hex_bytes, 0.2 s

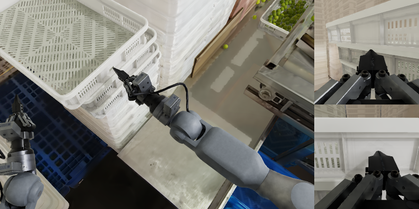R -137 599 449, -77 -14 63, 63 -1 77, 0. L -455 639 368, -19 -27 94, 98 0 20, 0. Camera 1263, 0 88 47, 100 0 0

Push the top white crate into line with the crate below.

7FD7F0835800800800FFF800800800800800800FFF
